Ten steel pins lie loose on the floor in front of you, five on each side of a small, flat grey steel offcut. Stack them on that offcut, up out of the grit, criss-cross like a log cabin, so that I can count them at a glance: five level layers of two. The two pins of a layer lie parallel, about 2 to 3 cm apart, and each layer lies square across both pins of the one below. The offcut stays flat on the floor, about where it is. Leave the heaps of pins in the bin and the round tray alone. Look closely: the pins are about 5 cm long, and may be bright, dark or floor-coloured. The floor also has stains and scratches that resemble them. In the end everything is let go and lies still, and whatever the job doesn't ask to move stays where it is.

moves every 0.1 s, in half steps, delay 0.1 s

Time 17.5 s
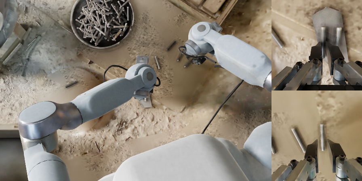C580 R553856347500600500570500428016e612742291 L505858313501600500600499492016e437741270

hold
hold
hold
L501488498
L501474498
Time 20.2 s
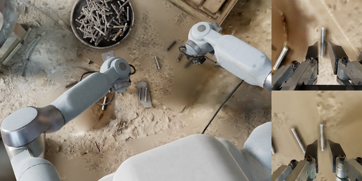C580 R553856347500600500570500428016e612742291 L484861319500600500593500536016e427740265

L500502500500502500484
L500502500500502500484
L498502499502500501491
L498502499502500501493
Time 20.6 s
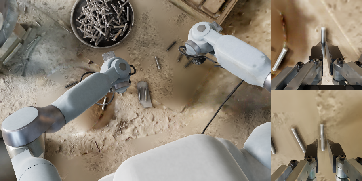C580 R553856347500600500570500428016e612742291 L484861319500600500594500535007e428740265

L499502497500500500493
L499502497500500500493
L499486497
L499472497
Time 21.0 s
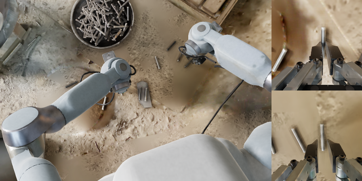C580 R553856347500600500570500428016e612742291 L484861319500600500594500535007e427740265

L511460497500486500493
L523454501501474498493
L542462493501454498493e511528474
L550472487501438498493e523540468
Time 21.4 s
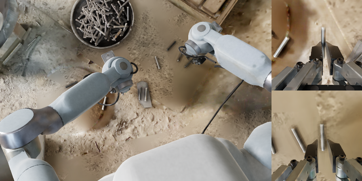C580 R553856347500600500570500428016e612742291 L486854318498600500585501553007e427741262

L566482479499434496493
L565484481501436496493
L561490482501434498493
L559494479499434497493
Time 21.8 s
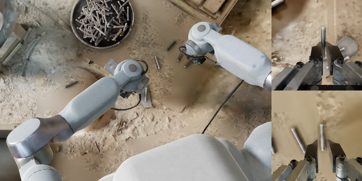C580 R553856347500600500570500428016e612742291 L497852314499600500550500587008e433749257

L556498484499440497493
L549500486501446498493
L535506488501460498493
L524510491501472498493
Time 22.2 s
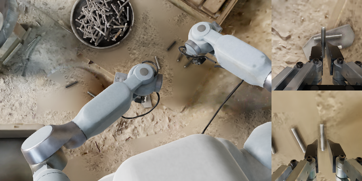C580 R553856347500600500570500428016e612742291 L505852311500600500517500598008e440754253

L511506497500484500493
L506500502
L503496505
L501496504
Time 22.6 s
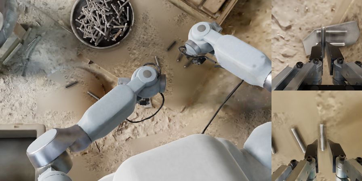C580 R553856347500600500570500428016e612742291 L508853310500600500508500600008e442756252

L501496504
L501496504
hold
hold
hold
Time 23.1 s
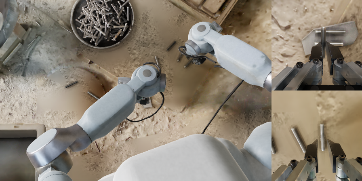C580 R553856347500600500570500428016e612742291 L508853311500600500508500600008e443756252

hold
R499512497 L500510500
R497526495500498500500 L501518498
R500530494 L499522496
R501524496 L499520496
R502514501 L501512498
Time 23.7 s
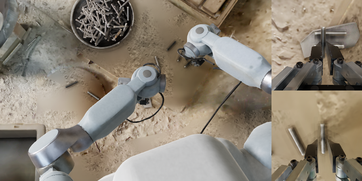C580 R552860347500600500570500429016e611743291 L507856311500600501508499600008e444756251

R500506500 L501508496
R502502501500500500484 L503504497498502499514e508508488
R501502503500500500484 L501502496498502499509e508508490
R500502500500500500490 L504502495499500497507
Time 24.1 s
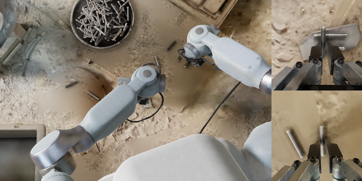C580 R553861346500600500570500429008e610743291 L507857311500600501508499600012e445757250

R500500500500500500493 L501502496
R500500500500500500493
R500500500500500500493
R500486500 L500488500
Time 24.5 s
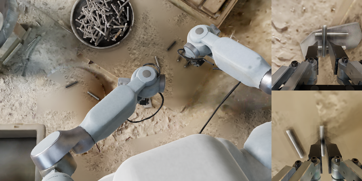C580 R553861347500600500570500429007e610743291 L508857311500600500508500600016e445757250

R500472500 L498474499
R489464494500484500493 L481472506502518501500
R480462491500468500493 L465480512502538501500
R460468481499448502493 L436488517502560501500
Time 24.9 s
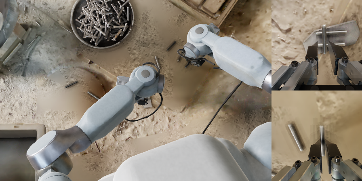C580 R551857345501600500575499434007e612742291 L506853310501600500517500598016e441755251

R451472476502434501493 L422490519500574500500
R447480470502428501493e492498512 L414492520501580503500
R445482468500426500493e487500513 L417494522502580501500
R443486467499428502493 L418496520502580501500
